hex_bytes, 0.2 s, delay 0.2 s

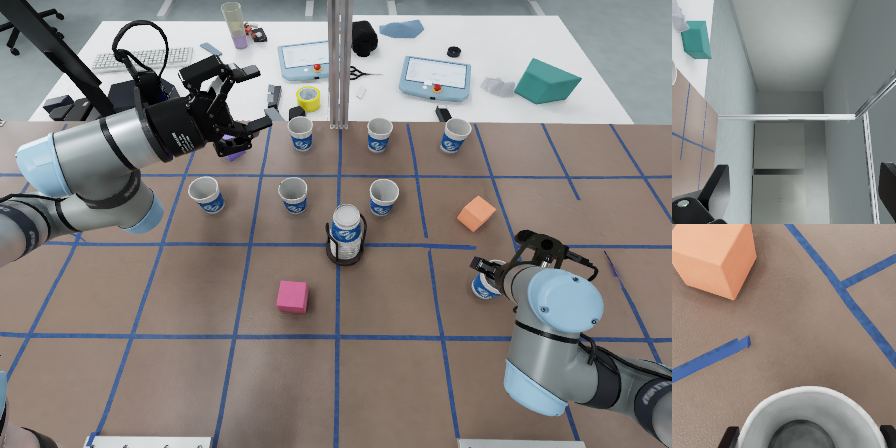R 377 650 236, 26 87 43, 87 -1 -50, 80. L -112 306 405, 86 0 50, 0 -100 0, 88. Camera 734, 0 87 49, 100 0 0

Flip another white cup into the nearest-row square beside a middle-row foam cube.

800800800800800800152800800800800800800003
